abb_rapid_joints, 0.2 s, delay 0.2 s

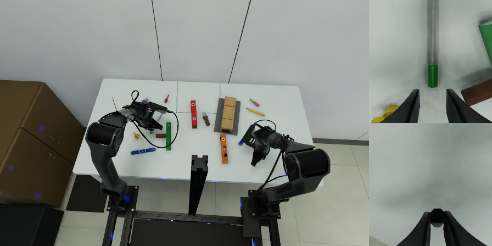R joints 12 86 -33 -20 44 -28, 204 -319 51, 0 -25 -97, 83 -54 14, 13. L joints -13 103 -59 0 42 7, 330 227 57, 9 -3 -100, -36 -93 0, 27. Camera -179 21 1016, 49 3 -87, 4 -100 -1
T_ROB_R: MoveAbsJ [12.4,85.9,-32.8,-20.5,43.9,-27.9], vmax, fine, tool0;
T_ROB_R: g_MoveTo 13.4;
T_ROB_L: MoveAbsJ [-12.6,102.9,-58.7,-0.2,42.4,6.8], vmax, fine, tool0;
T_ROB_L: g_MoveTo 27.0;

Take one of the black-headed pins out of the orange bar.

T_ROB_R: MoveAbsJ [19.2,95.7,-35.1,-32.2,52.5,-24.2], vmax, fine, tool0;
T_ROB_R: g_MoveTo 0.0;
T_ROB_L: g_MoveTo 27.9;
